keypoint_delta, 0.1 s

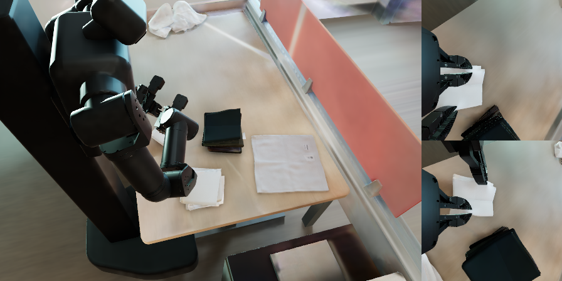R -145 1051 803, 9 91 41, 90 10 -42, 10. L -225 1052 899, 25 91 32, 86 -6 -51, 9. Camera 1122, 0 81 59, 100 0 0

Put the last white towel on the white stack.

R510435491512499497493497505 L506436495493498508509497499
